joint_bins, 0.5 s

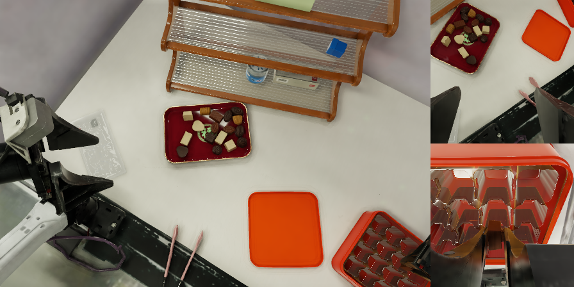R joints -22 106 79 -58 -1 -13, 298 -436 79, 10 -2 -100, -17 -98 0, 17. L joints -2 35 69 -68 35 5, 135 213 319, 70 -56 -44, -51 -83 24, 86. Camera 150 -2 761, 23 14 -96, 51 -86 0

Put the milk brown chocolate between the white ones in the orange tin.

128 130 121 137 128 128 35 128 128 128 128 128 128 255
